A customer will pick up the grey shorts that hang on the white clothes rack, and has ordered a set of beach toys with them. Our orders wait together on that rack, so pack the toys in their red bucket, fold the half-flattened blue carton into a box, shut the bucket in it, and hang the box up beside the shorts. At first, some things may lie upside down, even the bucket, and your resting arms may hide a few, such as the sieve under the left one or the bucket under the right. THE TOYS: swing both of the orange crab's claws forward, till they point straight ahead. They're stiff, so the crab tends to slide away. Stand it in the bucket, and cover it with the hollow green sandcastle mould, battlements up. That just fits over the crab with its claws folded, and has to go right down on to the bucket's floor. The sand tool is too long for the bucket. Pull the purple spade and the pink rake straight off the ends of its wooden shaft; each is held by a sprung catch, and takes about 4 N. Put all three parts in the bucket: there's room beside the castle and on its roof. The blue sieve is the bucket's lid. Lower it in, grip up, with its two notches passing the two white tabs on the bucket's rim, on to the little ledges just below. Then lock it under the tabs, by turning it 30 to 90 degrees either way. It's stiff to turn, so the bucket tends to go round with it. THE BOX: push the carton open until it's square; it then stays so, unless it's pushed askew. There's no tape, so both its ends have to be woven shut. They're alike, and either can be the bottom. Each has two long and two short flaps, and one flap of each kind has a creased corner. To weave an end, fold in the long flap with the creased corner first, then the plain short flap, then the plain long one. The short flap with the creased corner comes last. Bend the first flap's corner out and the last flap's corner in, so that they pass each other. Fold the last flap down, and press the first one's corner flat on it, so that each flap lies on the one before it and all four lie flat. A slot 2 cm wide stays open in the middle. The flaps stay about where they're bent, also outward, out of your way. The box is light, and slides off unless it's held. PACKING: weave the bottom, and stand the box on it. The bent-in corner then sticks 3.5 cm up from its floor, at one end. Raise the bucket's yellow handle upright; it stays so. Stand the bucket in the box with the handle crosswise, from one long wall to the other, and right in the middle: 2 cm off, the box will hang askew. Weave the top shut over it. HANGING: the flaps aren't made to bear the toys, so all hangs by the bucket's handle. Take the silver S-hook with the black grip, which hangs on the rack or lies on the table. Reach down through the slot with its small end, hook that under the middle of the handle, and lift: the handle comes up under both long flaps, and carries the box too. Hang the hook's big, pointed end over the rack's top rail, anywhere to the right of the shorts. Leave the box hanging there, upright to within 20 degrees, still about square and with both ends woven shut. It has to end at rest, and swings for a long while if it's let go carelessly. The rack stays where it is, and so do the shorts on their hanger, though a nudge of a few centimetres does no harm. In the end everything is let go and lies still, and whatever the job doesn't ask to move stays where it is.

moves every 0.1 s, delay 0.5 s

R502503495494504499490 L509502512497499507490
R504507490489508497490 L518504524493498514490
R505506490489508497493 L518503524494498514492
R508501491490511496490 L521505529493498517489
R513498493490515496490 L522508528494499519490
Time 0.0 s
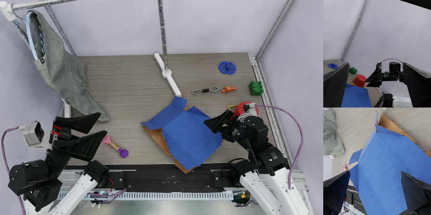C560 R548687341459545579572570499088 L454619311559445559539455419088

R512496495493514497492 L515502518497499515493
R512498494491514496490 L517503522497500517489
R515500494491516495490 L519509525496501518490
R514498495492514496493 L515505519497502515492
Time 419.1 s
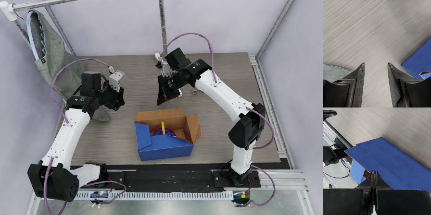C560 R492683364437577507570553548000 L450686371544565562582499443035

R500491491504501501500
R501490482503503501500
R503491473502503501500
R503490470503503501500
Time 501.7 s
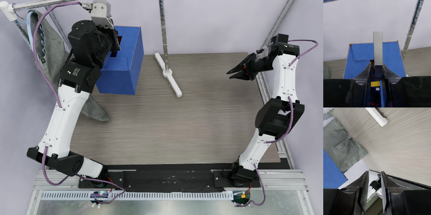C560 R572674396440570539551571451020 L453612398510505599600500490013

L473502509497487502490
L480504511497493502490
L487506511497498503490
L492508511497501503490
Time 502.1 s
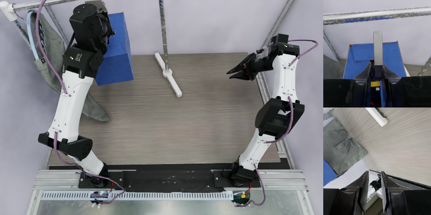C560 R572674396440570539551571451020 L443606406485503599599499515013

L494508510496502503490
L496507510497502502490
L496505509497502502490
L494506507498501502490
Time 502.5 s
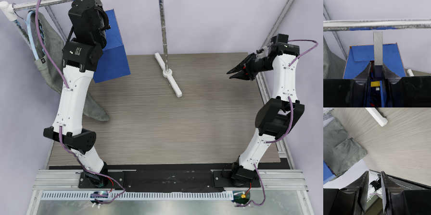C560 R572674396440570539551571451020 L437604409475502597597499525013

L492506506498499502490
L493506504498499502490
L496506503
L497506503
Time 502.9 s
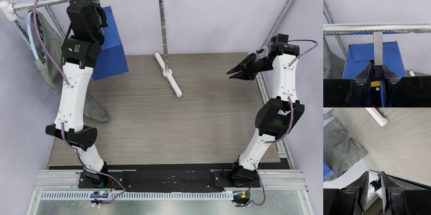C560 R572674396440570539551571451020 L435604412474502597597499526013

L497506503
L497506503
L497506503
L497506503
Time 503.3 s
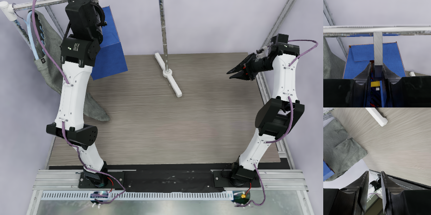C560 R572674396440570539551571451020 L434604413474502596596499526013

L498506503
L498506503
L498506503
L499506503
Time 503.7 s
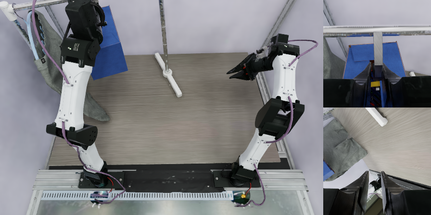C560 R572674396440570539551571451020 L434604413474502596596499526013

L499506503
L499506503
L498506503
L498506503
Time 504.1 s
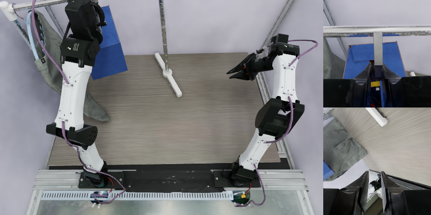C560 R572674396440570539551571451020 L433604413473502596596499527013

L499506503
L500506503
L500506503
L500506503
